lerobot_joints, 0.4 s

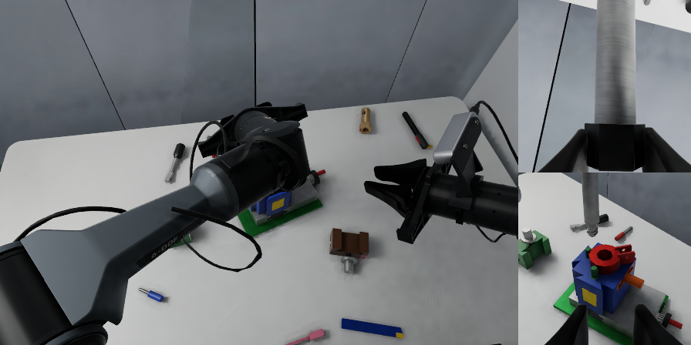R joints 0 63 -28 84 41 -108, 271 -167 256, 61 66 -43, 74 -68 1, 26. L joints -53 110 -92 56 58 85, 405 18 264, 79 10 -61, -23 96 -13, 32. Camera 10 48 710, 55 -8 -83, -14 -99 0
{"right_j1.pos": 0.2, "right_j2.pos": 63.1, "right_j3.pos": -27.9, "right_j4.pos": 83.8, "right_j5.pos": 41.0, "right_j6.pos": -108.4, "right_grip.pos": 26, "left_j1.pos": -53.1, "left_j2.pos": 110.3, "left_j3.pos": -91.8, "left_j4.pos": 56.4, "left_j5.pos": 58.3, "left_j6.pos": 84.7, "left_grip.pos": 32}

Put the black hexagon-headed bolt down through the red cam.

{"right_j1.pos": 0.2, "right_j2.pos": 63.1, "right_j3.pos": -27.9, "right_j4.pos": 83.8, "right_j5.pos": 41.0, "right_j6.pos": -108.4, "right_grip.pos": 26, "left_j1.pos": -58.5, "left_j2.pos": 114.3, "left_j3.pos": -88.9, "left_j4.pos": 69.1, "left_j5.pos": 56.2, "left_j6.pos": 80.9, "left_grip.pos": 0}
